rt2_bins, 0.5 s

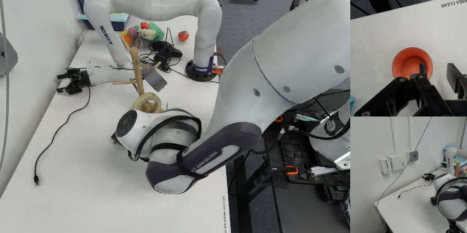R 470 138 57, -46 -2 -89, 16 98 -11, 31. Camera 498 408 752, 5 -59 -80, -100 -8 0

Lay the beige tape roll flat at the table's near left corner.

0 163 101 141 84 79 118 128
